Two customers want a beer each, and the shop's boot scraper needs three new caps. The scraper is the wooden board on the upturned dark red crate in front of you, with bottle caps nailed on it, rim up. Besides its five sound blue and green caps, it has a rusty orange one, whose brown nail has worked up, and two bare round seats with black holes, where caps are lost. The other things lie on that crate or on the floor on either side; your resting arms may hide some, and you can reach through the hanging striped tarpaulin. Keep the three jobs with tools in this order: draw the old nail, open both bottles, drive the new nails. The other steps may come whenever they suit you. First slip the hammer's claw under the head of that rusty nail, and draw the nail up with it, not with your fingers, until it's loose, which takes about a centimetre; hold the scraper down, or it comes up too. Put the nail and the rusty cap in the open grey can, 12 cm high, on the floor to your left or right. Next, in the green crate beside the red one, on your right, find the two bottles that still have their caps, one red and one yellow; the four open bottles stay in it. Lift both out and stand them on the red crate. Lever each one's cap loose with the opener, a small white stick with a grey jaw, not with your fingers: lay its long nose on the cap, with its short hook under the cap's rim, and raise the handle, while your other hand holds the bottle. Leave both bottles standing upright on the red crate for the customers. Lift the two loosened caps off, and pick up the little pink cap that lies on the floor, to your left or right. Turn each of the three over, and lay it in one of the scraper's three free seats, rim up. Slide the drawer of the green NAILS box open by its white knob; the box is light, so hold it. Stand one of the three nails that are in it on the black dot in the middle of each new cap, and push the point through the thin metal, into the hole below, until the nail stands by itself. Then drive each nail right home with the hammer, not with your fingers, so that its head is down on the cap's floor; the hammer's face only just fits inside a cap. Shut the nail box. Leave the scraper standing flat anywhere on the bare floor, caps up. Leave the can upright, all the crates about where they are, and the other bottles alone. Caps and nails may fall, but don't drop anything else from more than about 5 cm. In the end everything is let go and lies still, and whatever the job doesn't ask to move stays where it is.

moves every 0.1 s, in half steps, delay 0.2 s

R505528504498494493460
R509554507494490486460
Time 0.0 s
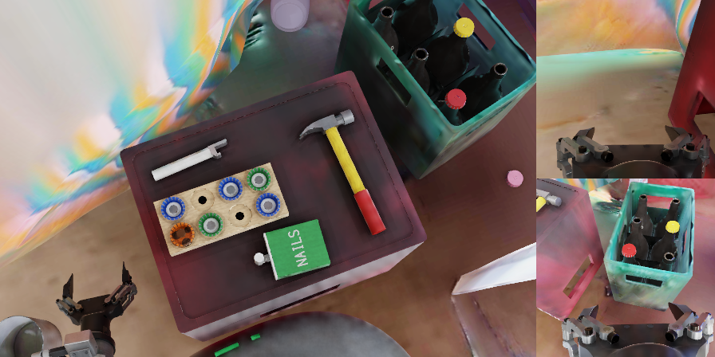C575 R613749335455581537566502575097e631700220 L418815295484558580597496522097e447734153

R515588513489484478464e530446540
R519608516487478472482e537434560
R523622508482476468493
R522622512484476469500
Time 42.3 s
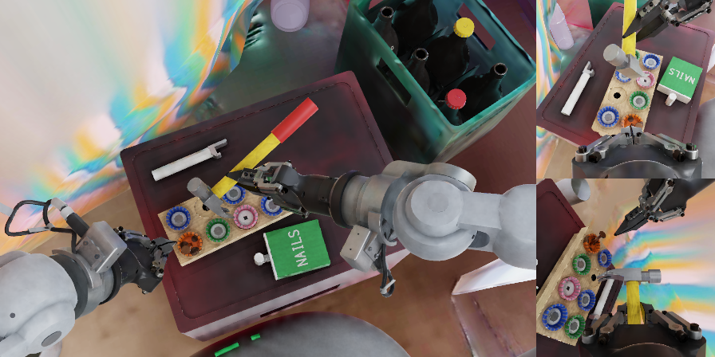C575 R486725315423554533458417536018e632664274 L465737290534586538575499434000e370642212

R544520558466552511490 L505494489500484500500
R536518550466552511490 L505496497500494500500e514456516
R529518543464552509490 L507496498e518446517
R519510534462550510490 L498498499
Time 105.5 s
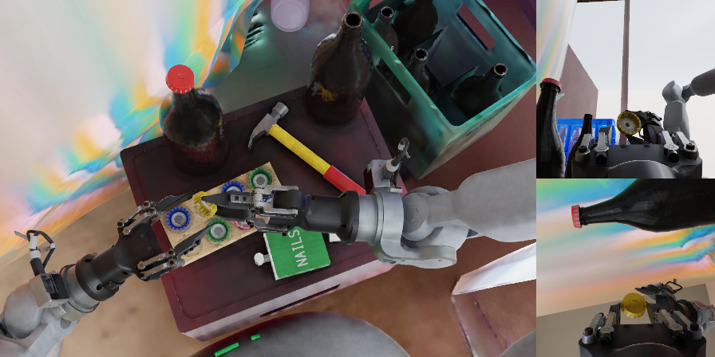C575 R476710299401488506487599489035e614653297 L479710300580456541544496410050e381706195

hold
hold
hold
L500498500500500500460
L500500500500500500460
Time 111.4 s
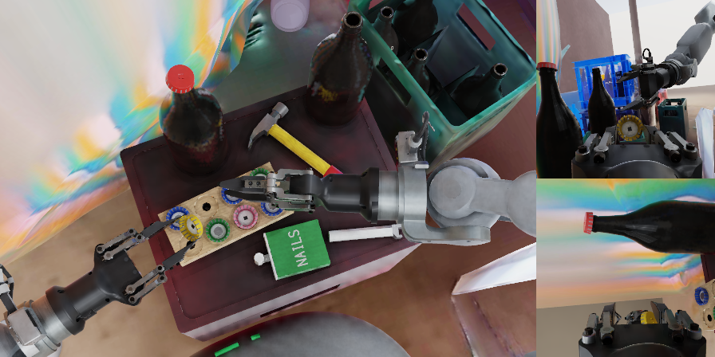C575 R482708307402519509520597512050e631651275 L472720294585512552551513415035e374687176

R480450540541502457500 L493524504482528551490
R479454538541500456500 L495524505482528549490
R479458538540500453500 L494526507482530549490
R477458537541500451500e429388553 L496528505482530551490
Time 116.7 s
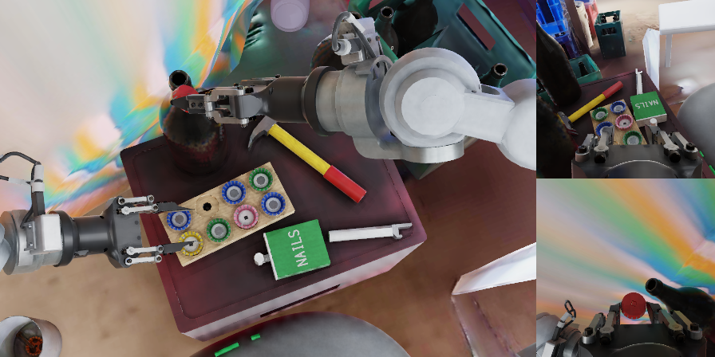C575 R473686323411543517546577544036e625645283 L473726297583549527520518404042e370679198

R527536464459494549490 L513450504521480448500
R526540466459494549490 L511452505521480448500
R526548466462494547490 L512452503521480448500
R524554465462492547490 L511456505519478447500
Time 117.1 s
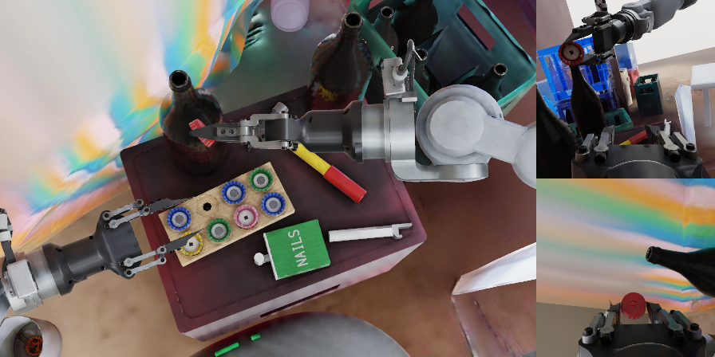C575 R477690314400509502509597522036e630655277 L475714299589508545543522412042e371682187

R517552467466492538490 L512462503517482455500e525568492
R511548474474494528490 L510470503514488464500e529572492
R505530481484494520490 L502472507511490476500
R502524486490496512490 L500480506507492483500
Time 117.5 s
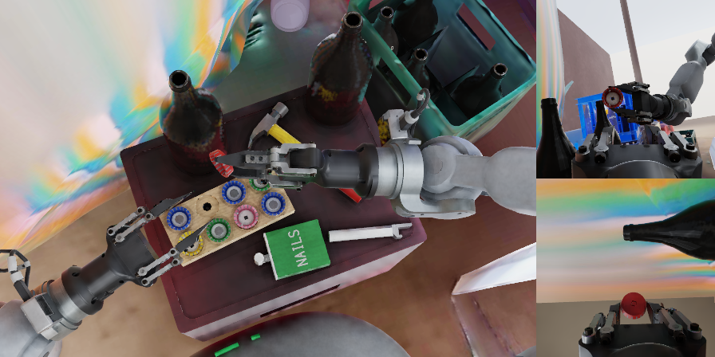C575 R482697307403478500478597498036e625659285 L478707299579473555560515421042e374691186

R499510496494498507490e490518512 L499488502505496491500
R499506498e500512500 L502494501e508514494
L499494502e505508495
L500494500
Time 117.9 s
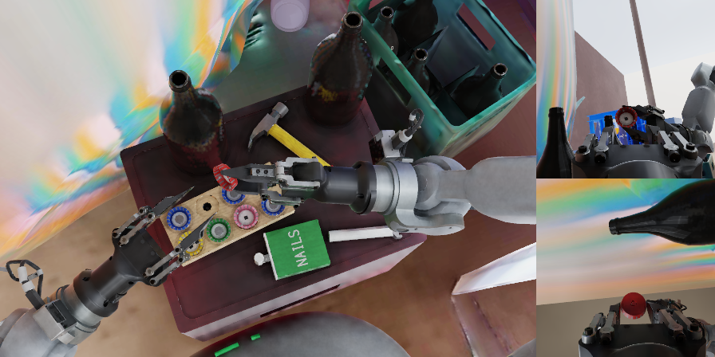C575 R482701305404472499472596492036e621662290 L478705300575466557564513424042e377697185

L500494500
L500494500
L500494500
L500494500
L500494500
L500496500
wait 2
L506492508499502502508
L513486514498502501508
L520480518498502501506
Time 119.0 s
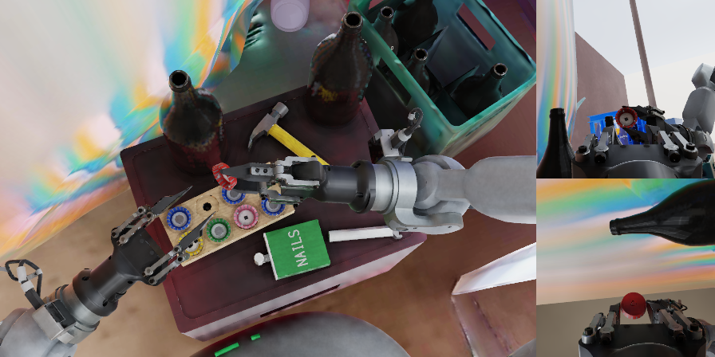C575 R482701306404472499472596493036e621662290 L478705301575467557563513424044e378698185

L524480519e515528504
L522482519e518534501
L519488514
L516494509
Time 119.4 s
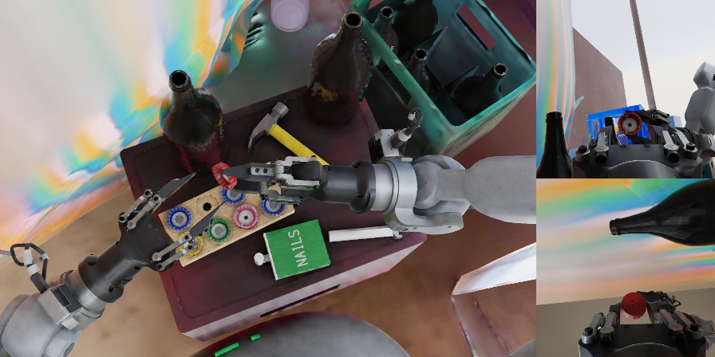C575 R482701306404472499472596493036e621662290 L482701305576468556562513423050e379701187

L512494508
L509494507e514520496
L507496504e514522494
L504498501
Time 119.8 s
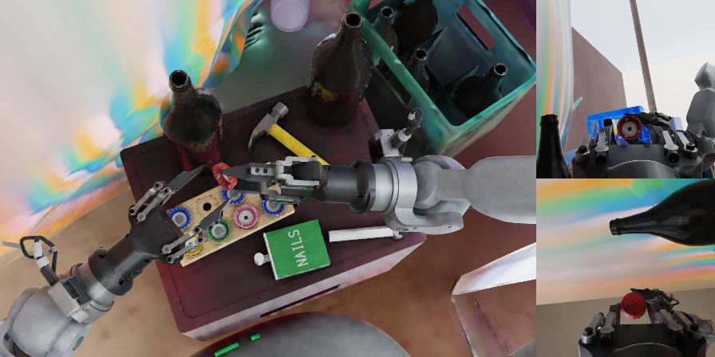C575 R482701306404472499472596493036e621662290 L484700306576468556562513423050e381704188

hold
hold
hold
L502502499500500500460
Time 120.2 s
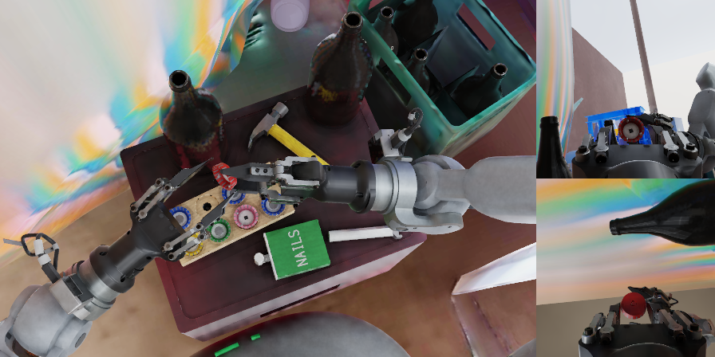C575 R482701306404472499472596493036e621662290 L485700307576468556563513423050e382706187

L501500498500500500460
L500500500500500500462
L500500500500500500466
L500500500500500500466
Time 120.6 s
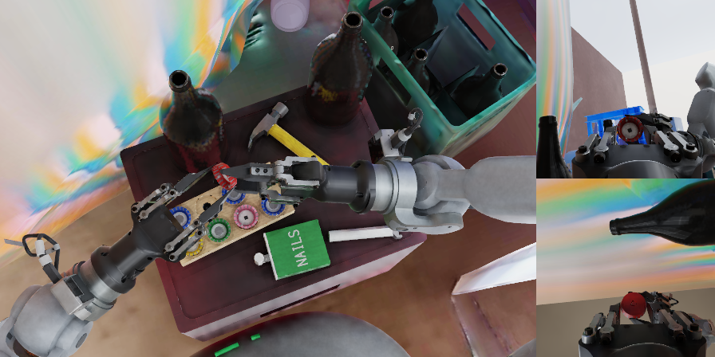C575 R482701306404472499472596493036e621662290 L485700307576468556562513423036e382706187

L500500500500500500466
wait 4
R500500500500500500516
R500500500500500500516
R500500500500500500513
R500500500500500500505
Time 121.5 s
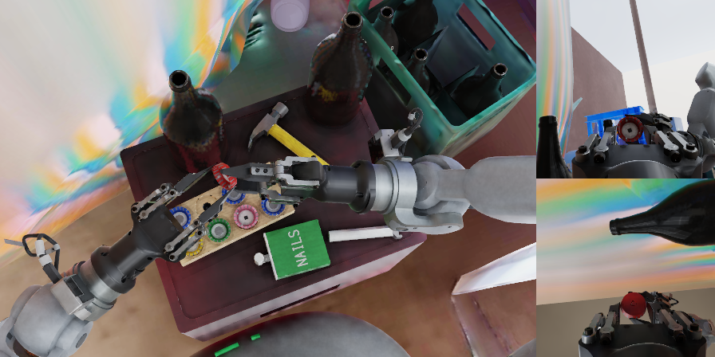C575 R482701306404472499472596493046e621662290 L485700307576468556562513423036e382706187

hold
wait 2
R533510501 L484506489
R566520500 L470512479
R550520506 L467536485479494517490
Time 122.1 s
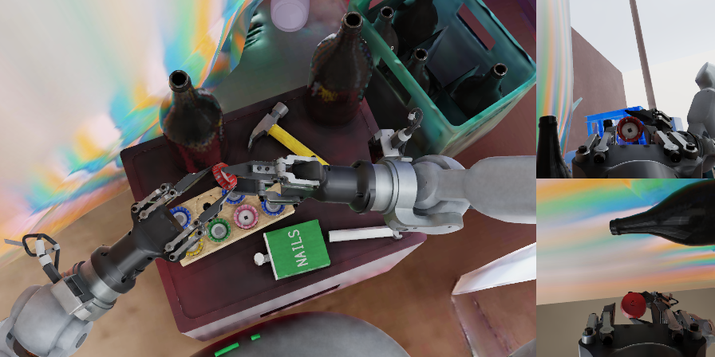C575 R484700305404471498472596493050e622662289 L484700306576467556562513423036e381704186

R517510507 L471554494460488530490
L484544498457486534490e472428459
L497540503457486536490e483450479
L501534504457486536490
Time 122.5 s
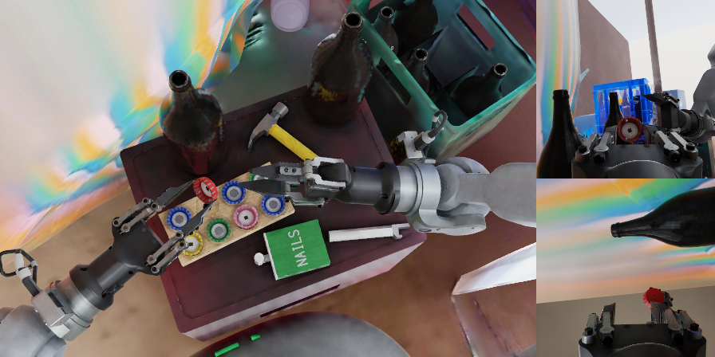C575 R490703306404472499472596493050e625662285 L478711305575497566566506426036e376693180

L500534506457488534490
L500532506457488534490
L500534508457486536490
L502522507467490528490
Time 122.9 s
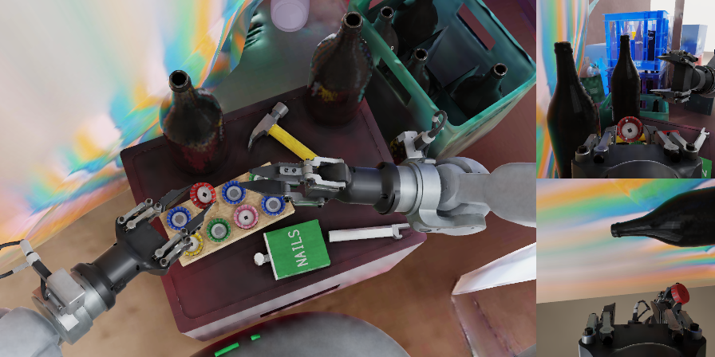C575 R490703306404472499472596493050e625662285 L476722306562540568574499432036e374689184

L504512507478494519490
L498520508479494517490
L493528504478494521490
L487544509467490530490
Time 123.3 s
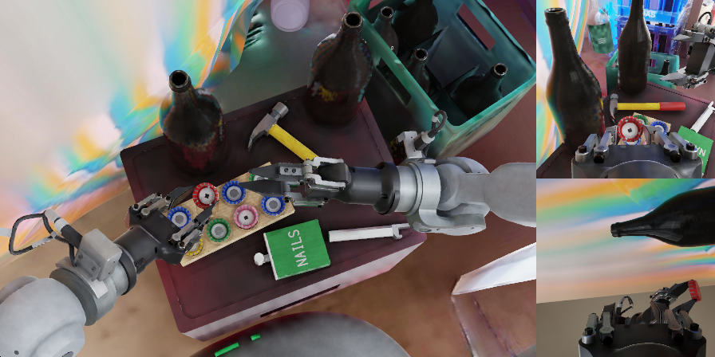C575 R490703306404472499472596493050e625662285 L477727307550563560578497438036e373684203

L489558511459488536490
L484560512469490531490e534382630
L484554514484494519490e528442570
L488542507494496507490
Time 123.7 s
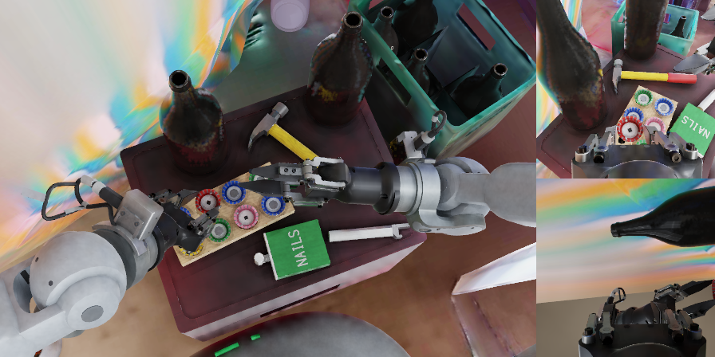C575 R490703306404472499472596493050e625662285 L476736308532583545582499443036e373662226

L493528504
L496514501e504482507
L498506499e504478507
L497500503
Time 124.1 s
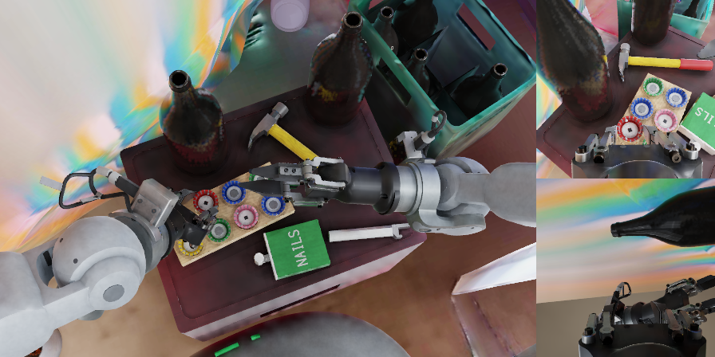C575 R490703306404472499472596493050e625662285 L475743308529585543584499445036e376657233

hold
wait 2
L499514502497500503490
L501528502495500505490
L499526502e516474525
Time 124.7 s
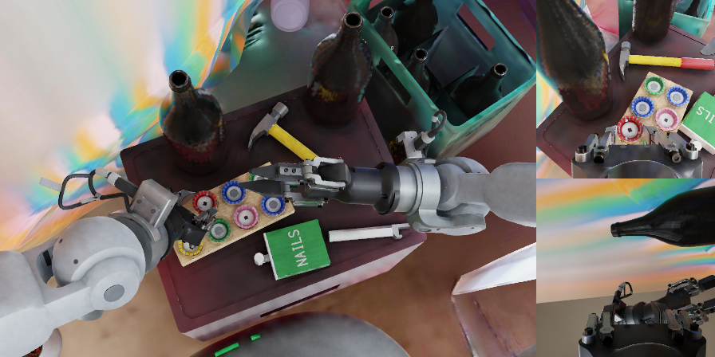C575 R490703306404472499472596493050e625662285 L475743309528586543583500445036e377654235

L496520501e514462518
L493512502
L496510501
L499506502e513466514
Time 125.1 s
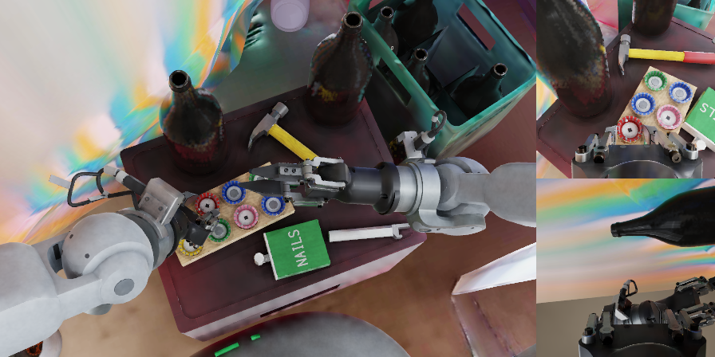C575 R490703306404472499472596493050e625662285 L475747309527587541583500445036e379649239

L500504500e518454517
L496504499
L496504499
L496504499
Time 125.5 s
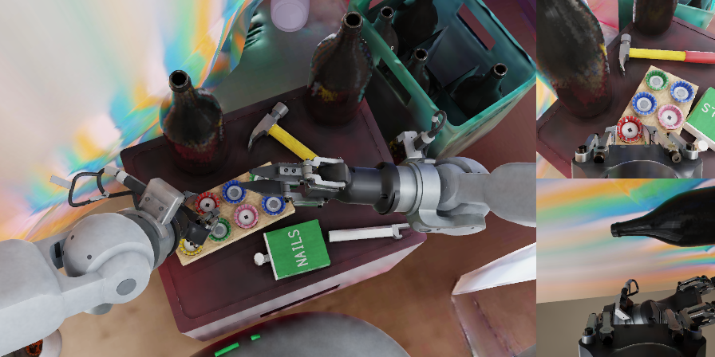C575 R490703306404472499472596493050e625662285 L475748309527587542583500445036e381645240

L499504498
L498504499
L498504499
L499504498
L499504498
L499504498
L499504498
L498504499
L498504499
L499504498
R500500500500500500460 L499504498499500502514
R500500500500500500460 L499504498499500502507
R500500500500500500461 L499504498499500502505
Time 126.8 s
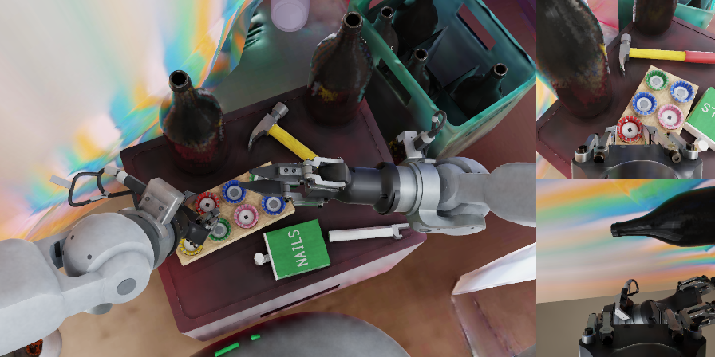C575 R490703306404472499472596493040e625662285 L475748309527587542583500445036e381644240

R500500500500500500480
R500500500500500500494
hold
hold
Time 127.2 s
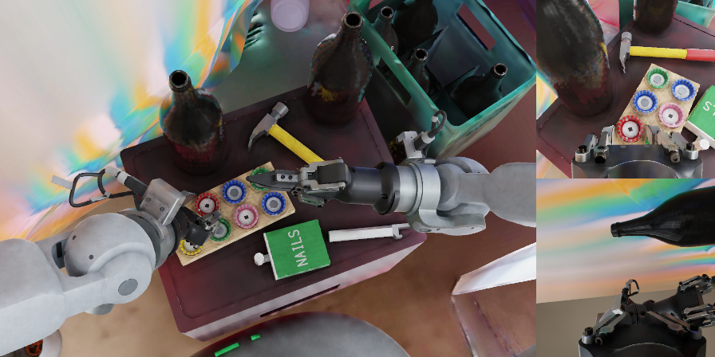C575 R490703306404472499472596493000e625662285 L475748309527587541583501445043e381644241

hold
R507512496515496492500 L500482500
R513526491529494485500 L500464500
R524540496545492479500 L522446481508512494500e494458471
R529552494557488474500 L541442457514524487500e484460454
R529554500562488472500 L558478427516534481500
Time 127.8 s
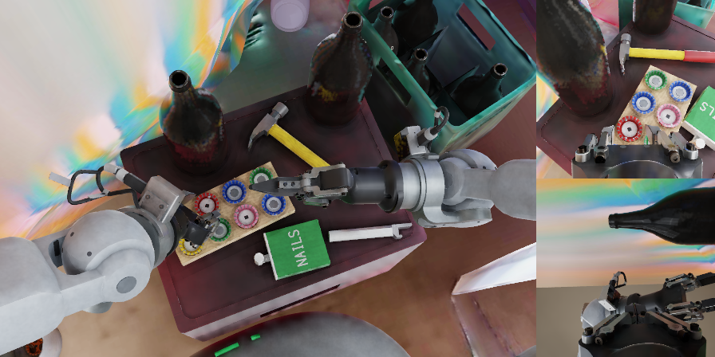C575 R492708302402483488481598510000e627660282 L476742308529586542582501442043e380642238

R530552498562488472500 L568510413519540478500
R530548498561488474500 L558534419514534481500
R529548494559488475500 L545538436510524486500
R527546491559488475500 L528530460507514491500
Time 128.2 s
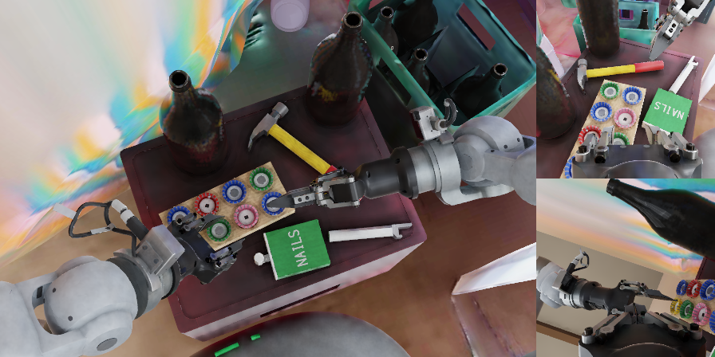C575 R498721300404513476498585552000e631659275 L488742294551575542564500423043e376643231

R525546491559486473500 L519520470502510494500
R524544488559486473500 L510508488501506496500
R525544486561486475500 L503502497
R523544484559486475500
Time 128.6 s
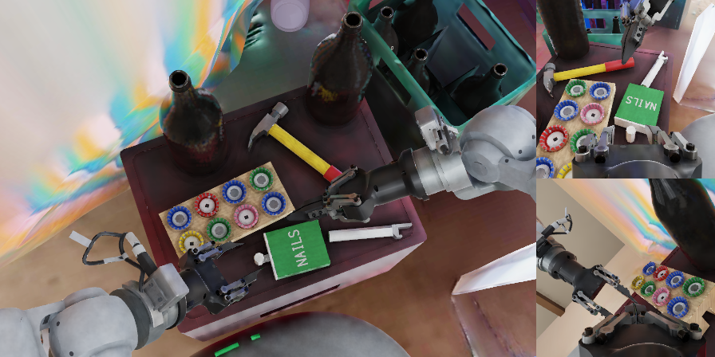C575 R504733298413544478506554584000e635659266 L493746288557571540557500418043e375648230

R523542484559486475500
R517532484549488480500
R513524485537490485500
R510520488526492489500
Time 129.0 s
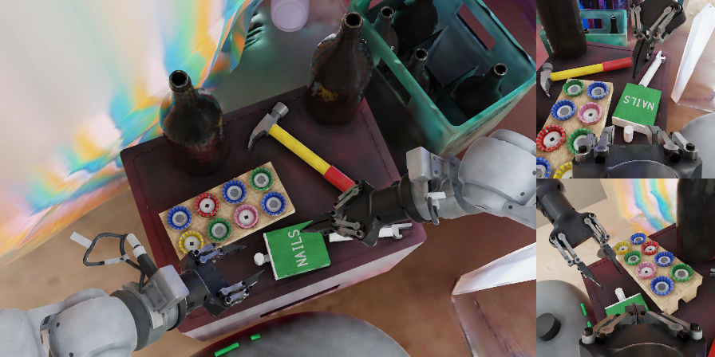C575 R510744296425565493502514599000e639661258 L493746288557571540557500418043e375648230

R505512491517496492500
R502506494507498496500
R499500496
R501500498
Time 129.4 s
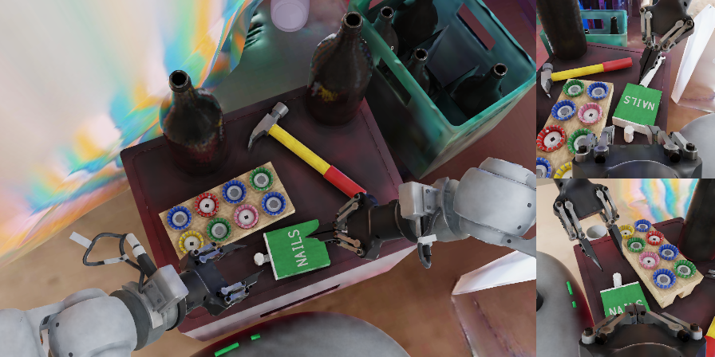C575 R511746294429571499499500600000e640661254 L493746288558571540557500418043e375648230

hold
hold
R501514496 L510522509500500500485
R502526494499500502500 L520542516500500500485
R502536494 L516548511499500502490
